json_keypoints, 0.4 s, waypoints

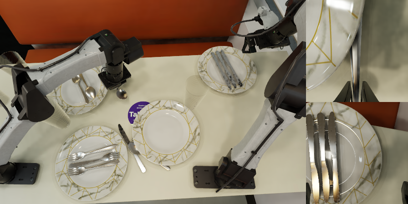R 452 -519 144, 32 10 -94, 26 -97 -1, 98. L 332 23 54, 8 17 -98, 60 -80 -9, 13. Camera -47 -145 688, 44 2 -90, 2 -100 -2
{"right": {"points": [413.2, -530.8, 256.6, 436.7, -462.3, 144.3, 466.7, -575.9, 142.8]}, "left": {"points": [322.1, 2.5, 171.9, 341.4, 10.1, 52.6, 322.0, 36.1, 55.5]}}

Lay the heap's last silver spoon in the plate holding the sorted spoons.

{"right": {"points": [413.3, -530.8, 256.7, 436.6, -462.1, 144.4, 466.7, -576.1, 142.8]}, "left": {"points": [313.9, 0.0, 203.3, 336.1, 5.8, 85.0, 324.1, 21.8, 85.3]}}
